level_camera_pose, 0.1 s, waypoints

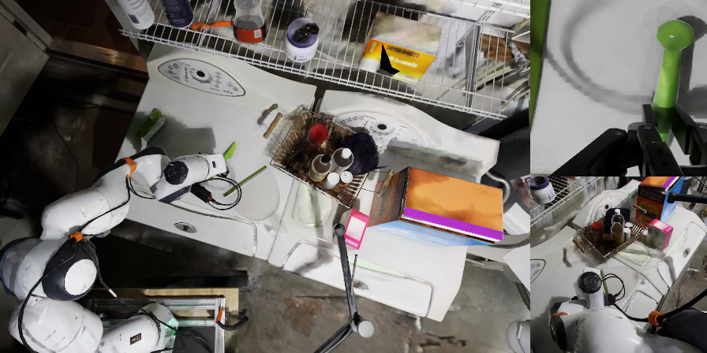R -171 1193 317, 23 92 32, -83 1 56, 17. Camera 1210, 0 98 22, 100 0 0
R457798329523592532417501556017

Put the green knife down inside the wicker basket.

R462781337523592533418500557000
